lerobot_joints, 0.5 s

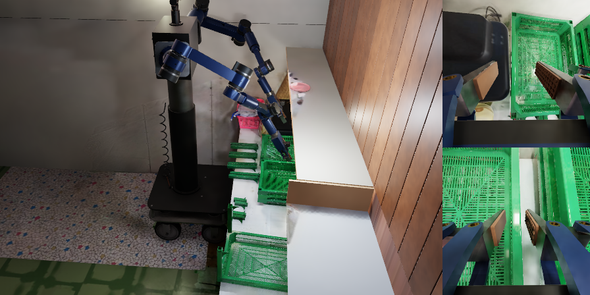R joints -28 89 -41 43 44 80, 592 -186 81, 53 -6 -85, -4 -100 4, 30. L joints 15 84 -60 131 -50 93, 563 66 196, 53 -11 -84, -3 -99 12, 58. Torso joints 203. Base. Camera 361 -1969 1366, -7 82 -56, 100 9 0
{"right_j1.pos": -27.6, "right_j2.pos": 88.6, "right_j3.pos": -40.6, "right_j4.pos": 42.7, "right_j5.pos": 44.1, "right_j6.pos": 80.4, "right_grip.pos": 40, "left_j1.pos": 15.2, "left_j2.pos": 83.8, "left_j3.pos": -59.8, "left_j4.pos": 130.9, "left_j5.pos": -50.2, "left_j6.pos": 93.3, "left_grip.pos": 77, "t1.pos": 203.5, "forward.pos": 0.0, "left.pos": 0.0, "turn_left.pos": 0.0}

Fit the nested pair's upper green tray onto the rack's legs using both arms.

{"right_j1.pos": -27.4, "right_j2.pos": 88.6, "right_j3.pos": -40.3, "right_j4.pos": 43.8, "right_j5.pos": 44.0, "right_j6.pos": 79.4, "right_grip.pos": 0, "left_j1.pos": 15.2, "left_j2.pos": 83.8, "left_j3.pos": -59.8, "left_j4.pos": 130.9, "left_j5.pos": -50.2, "left_j6.pos": 93.3, "left_grip.pos": 79, "t1.pos": 203.5, "forward.pos": -0.1, "left.pos": 0.0, "turn_left.pos": 0.0}
